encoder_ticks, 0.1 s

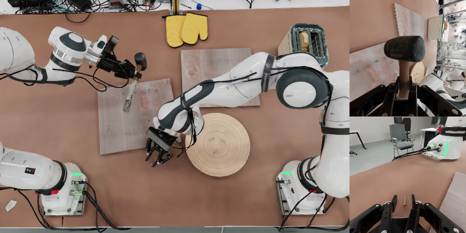R joints 32 50 42 -112 59 152 -133, 65 132 34, -64 53 -55, 65 76 -1, 41. L joints -11 6 -10 -136 -70 122 42, 413 183 195, -17 -80 -57, -11 -56 82, 26. Camera -97 -4 1034, 36 3 -93, -1 -100 -3
2415,2613,2524,770,2722,3778,531,41,1928,2115,1931,505,1249,3441,2530,26

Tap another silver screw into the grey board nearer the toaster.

2429,2613,2520,774,2720,3798,538,41,1928,2115,1931,505,1249,3442,2530,0
